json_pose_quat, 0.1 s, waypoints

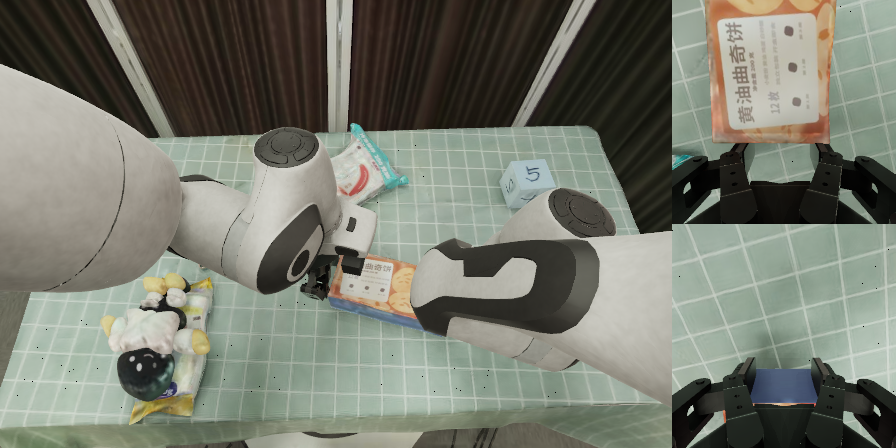R 365 -187 68, 1 13 -99, -97 22 2, 50. L 409 26 72, -4 -13 -99, -98 22 1, 50. Camera 133 -2 756, 48 3 -88, 6 -100 0
{"right": {"position": [0.365, -0.187, 0.068], "rotation": [0.047, -0.621, 0.781, 0.048], "gripper": 0.050}, "left": {"position": [0.409, 0.026, 0.072], "rotation": [0.055, 0.625, -0.778, 0.036], "gripper": 0.050}}

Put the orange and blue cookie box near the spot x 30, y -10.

{"right": {"position": [0.347, -0.150, 0.078], "rotation": [0.052, -0.620, 0.781, 0.041]}, "left": {"position": [0.395, 0.033, 0.072], "rotation": [0.051, 0.624, -0.778, 0.044]}}
